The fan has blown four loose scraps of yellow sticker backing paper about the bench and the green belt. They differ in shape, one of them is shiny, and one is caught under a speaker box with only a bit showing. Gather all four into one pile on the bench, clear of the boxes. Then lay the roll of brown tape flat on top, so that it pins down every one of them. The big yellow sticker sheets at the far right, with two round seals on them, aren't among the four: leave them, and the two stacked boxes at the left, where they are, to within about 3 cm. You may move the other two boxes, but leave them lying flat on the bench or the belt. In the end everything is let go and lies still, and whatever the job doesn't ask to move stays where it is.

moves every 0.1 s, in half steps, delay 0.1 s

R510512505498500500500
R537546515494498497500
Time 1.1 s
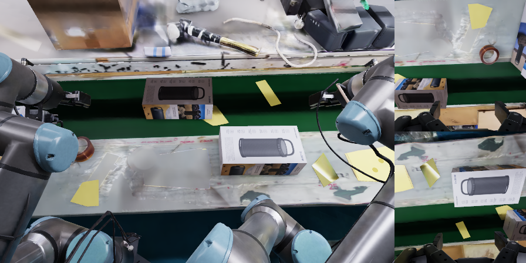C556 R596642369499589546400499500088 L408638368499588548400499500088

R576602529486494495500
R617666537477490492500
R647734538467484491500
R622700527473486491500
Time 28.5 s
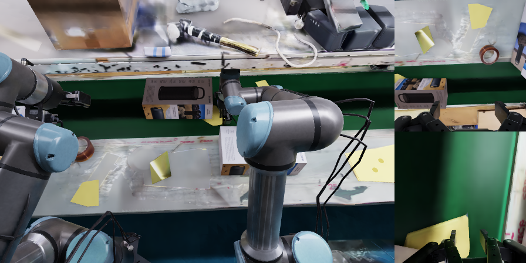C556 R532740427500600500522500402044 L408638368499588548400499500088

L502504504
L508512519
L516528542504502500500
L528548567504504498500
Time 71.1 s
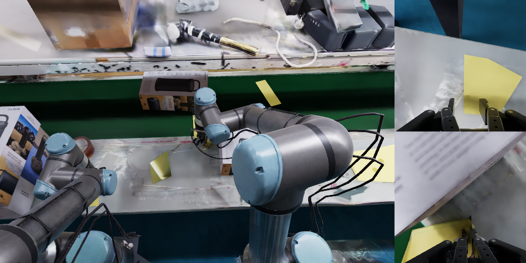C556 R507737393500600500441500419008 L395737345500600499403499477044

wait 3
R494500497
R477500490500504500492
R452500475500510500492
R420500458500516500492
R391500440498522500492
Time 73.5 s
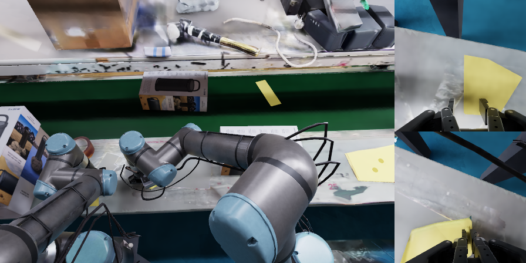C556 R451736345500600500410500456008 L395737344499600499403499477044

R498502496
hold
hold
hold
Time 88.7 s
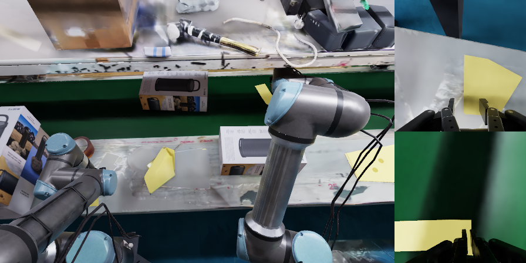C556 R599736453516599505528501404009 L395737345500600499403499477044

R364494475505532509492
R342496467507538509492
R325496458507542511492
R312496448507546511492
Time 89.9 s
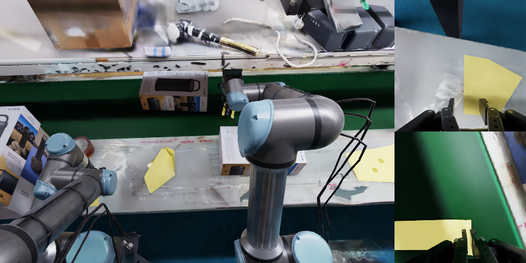C556 R533736430506600504469506405009 L395737345500600499403499477044

R327496371499554510492
R341498371497552508492
R355498374497550508492
R371498380497546506492
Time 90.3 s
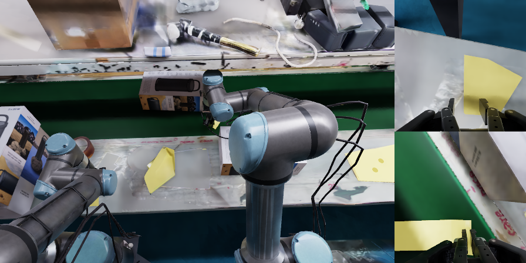C556 R513736415503600503448504415009 L395737344500600499403499477044

R388498387497542506492
R405498399498536504492
R422498412498530504492
R438498428498524504492
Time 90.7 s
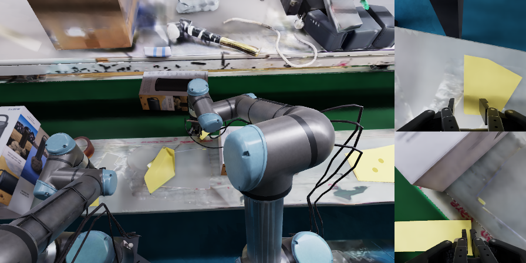C556 R500737402501600501434501425009 L395737344500600499403499477044

R457496448498518502492
R473496467498512502492
R484496480498506500492
R491496489
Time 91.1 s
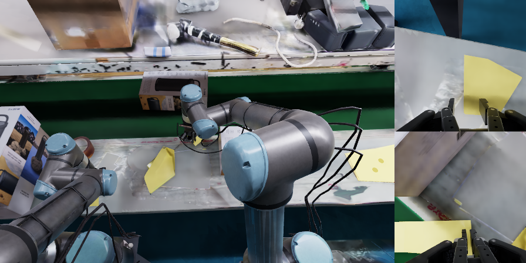C556 R495736396500600500429500429009 L395737344500600499403499477044

R497498494
R498496498
hold
hold
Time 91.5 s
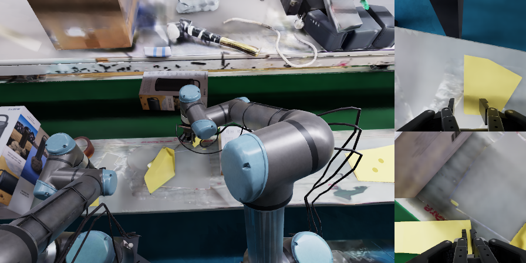C556 R494737395500600499429500430009 L395737344500600499403499477044

R483496490
R441496466500504500492
R384496429498506500492
R324496381496508500492
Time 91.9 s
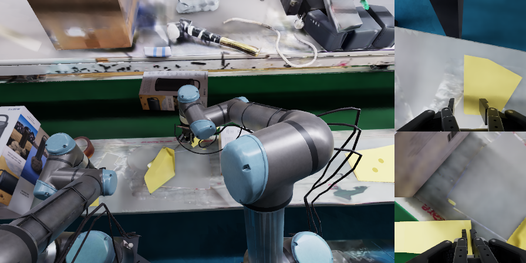C556 R490736393500600500428500430009 L395737344500600499403499477044

R279498333494510497492
R317502356494508497492
R309502330494508495492
R316502316496508496492
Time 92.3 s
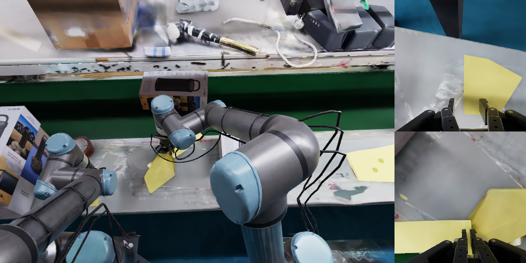C556 R466735376501600498426499433009 L395737344500600499403499477044

R359502352496506496492
R371502351496506496492
R403502378498504496492
R434502413
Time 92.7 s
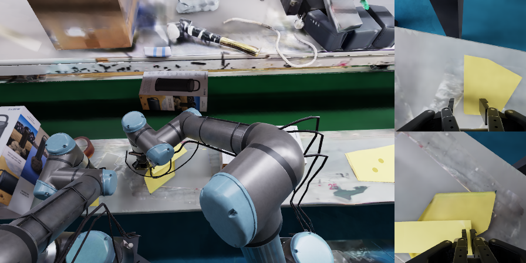C556 R448734357503600496424500435009 L395737344500600499403499477044

R459504444
R479504470
R491506485
R497506494
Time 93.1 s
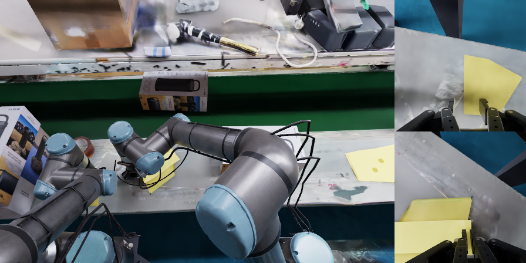C556 R443734350503600496424500435009 L395737344500600499403499477044

R502504500
R504502504
R505500507
R503500506
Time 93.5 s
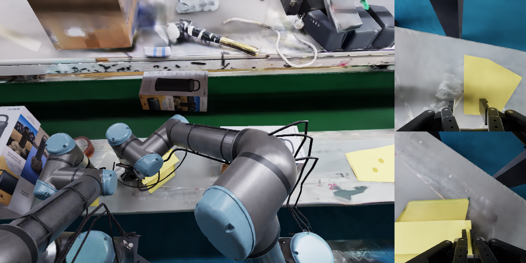C556 R443735350504600496424500435009 L395737344500600499403499477044

R503500506
R504500504
hold
hold
hold
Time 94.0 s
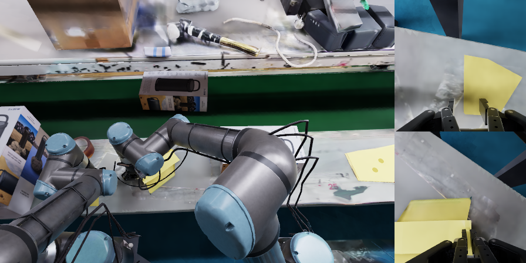C556 R444735351504600496424500435009 L395737344500600499403499477044

hold
hold
R498496500500500502536
R498494500500500500536
R498490500500500500536
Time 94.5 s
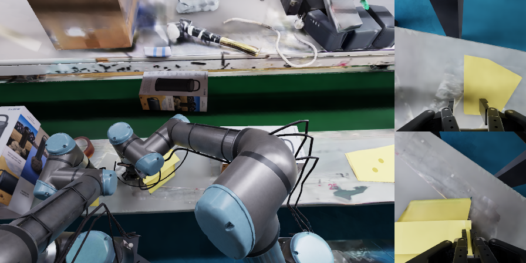C556 R444735350504600496424500435009 L395737344500600499403499477044

R498490500500500500536
R514462501500500500529
R530438505500500500514
R543414508
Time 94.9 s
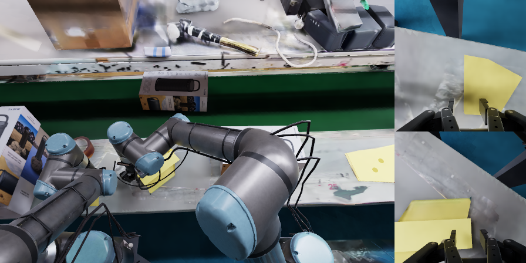C556 R444732350503600496424500435045 L395737344500600499403499477044

R555402509
R545422508
R534446505
R520468504
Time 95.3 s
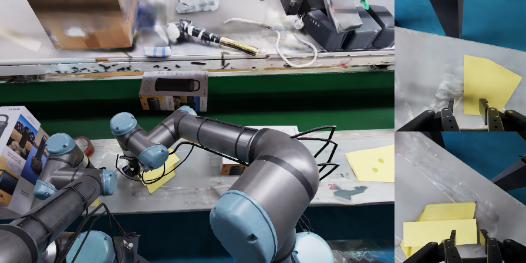C556 R449723351503600496424500435044 L395737344500600499403499477044

R512484501
R506492501
R504498500
hold
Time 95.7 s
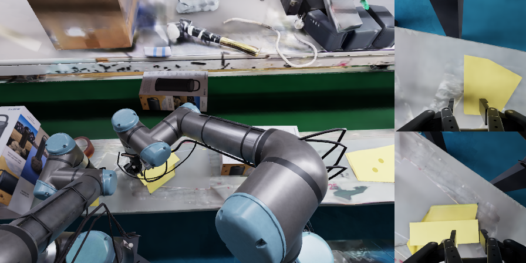C556 R451720352503600496424500435044 L395737344500600499403499477044

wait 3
R511492509500502502500
R543466532502508504500
R592430565503518506500
R656388597507528509500
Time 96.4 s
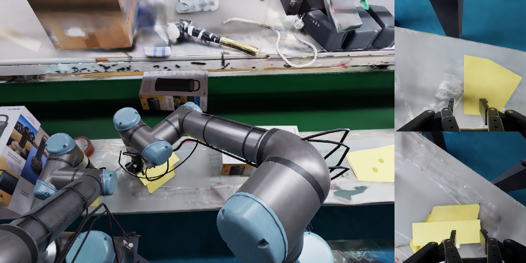C556 R454718354503600496423500437044 L395737344500600499403499477044

R720354617511538511500
R688378594511532511500
R731364588513538511500
R673402558511528509500
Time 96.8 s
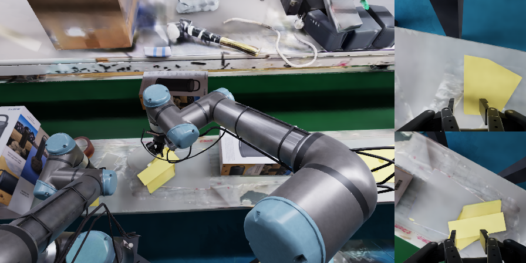C556 R477702367498600500414499448044 L395737344500600499403499477044

R720386551515536509500
R762378532517544510500
R719402520515538507500
R747400497518544506500
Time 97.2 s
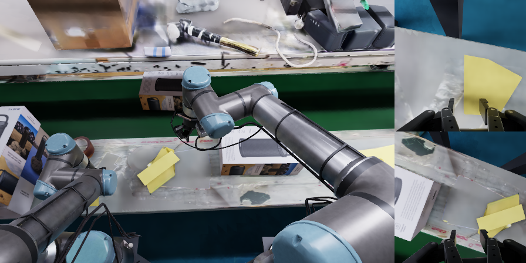C556 R505688373495600507407498462044 L395737344500600499403499477044

R754408471520548506500
R700430470518538504500
R703438451518540502500
R689452437520540500500
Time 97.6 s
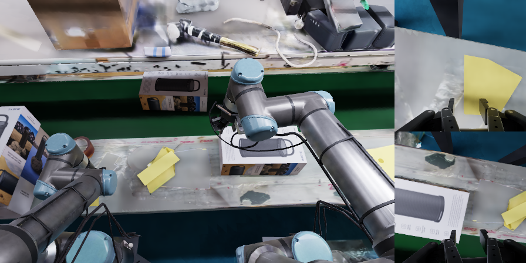C556 R532678371495599516402498479044 L395737344500600499403499477044

R677460428518540500500
R653472430516538499500
R614482442512530499500
R572490460508520499500
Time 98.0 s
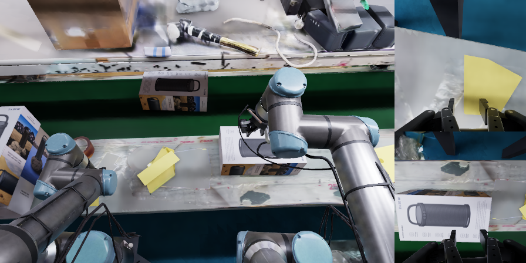C556 R551673364498597523400499493044 L395737344500600499403499477044

R540496476506512499500
R519498488504506500500
R509500495
R504500498
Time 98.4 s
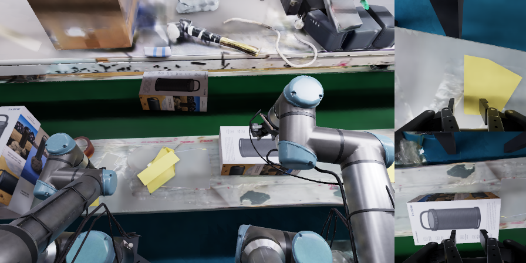C556 R558672360500597526400500500044 L395737344500600499403499477044

hold
hold
hold
hold
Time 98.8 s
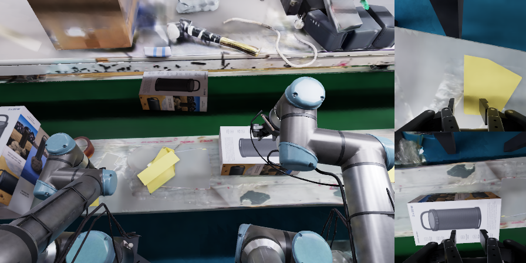C556 R558672360500596526400500500044 L395737344500600499403499477044

hold
L498510504502500500488
L495522508502498498488
L495526508502498498488
L495524506
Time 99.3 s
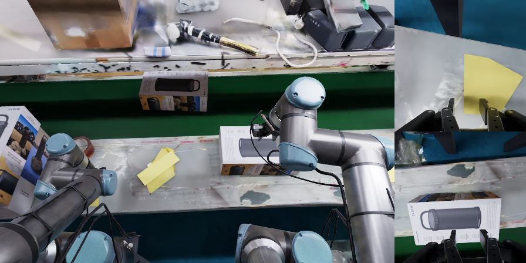C556 R558672360500596526400500500044 L394738345500600500403500477034

L498518504
L500512502
L500506500
L500506500
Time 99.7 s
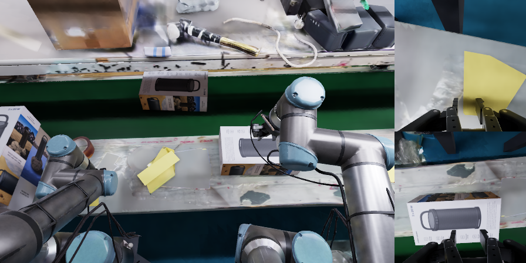C556 R558673360500597526400500500044 L394740346500600500403500476032

L500506498
L500506498
L500506498
L500506498
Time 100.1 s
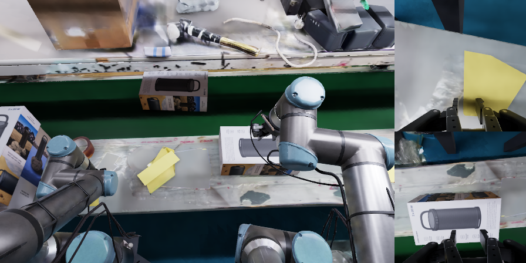C556 R558672360500597526400500500044 L394741346500600500403500476032

L500506500
L500506500
L500506500
L500500500
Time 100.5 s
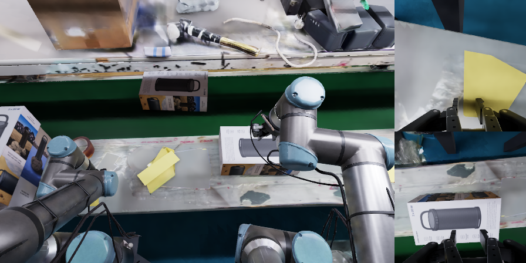C556 R558672360500597526400500500044 L394741346500600500403500476032

L500492498
L500492498500500500468
L500492498500500500468
L500494500500500500468
